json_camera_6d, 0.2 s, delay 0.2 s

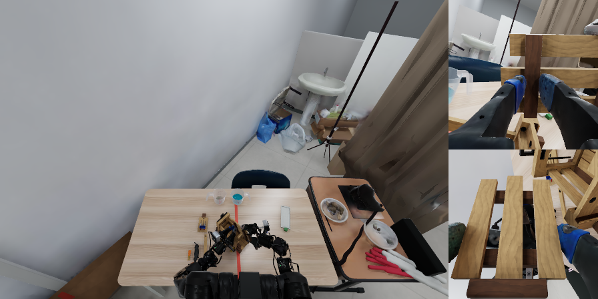R 103 433 995, -81 -10 58, 28 79 54, 84. L 56 427 1029, 66 -72 23, 59 29 -75, 14. Camera 1221, 1 -71 -71
{"right": {"position": [0.103, 0.433, 0.995], "rotation": [0.517, -0.598, 0.613, 0.283, 0.795, 0.537], "gripper": 0.084}, "left": {"position": [0.056, 0.427, 1.029], "rotation": [-0.473, -0.631, -0.615, 0.589, 0.293, -0.753], "gripper": 0.014}}

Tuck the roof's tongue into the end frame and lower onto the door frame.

{"right": {"position": [0.103, 0.433, 0.995], "rotation": [0.517, -0.598, 0.612, 0.283, 0.795, 0.537], "gripper": 0.093}, "left": {"position": [0.055, 0.428, 1.029], "rotation": [-0.472, -0.637, -0.610, 0.588, 0.289, -0.756], "gripper": 0.000}}
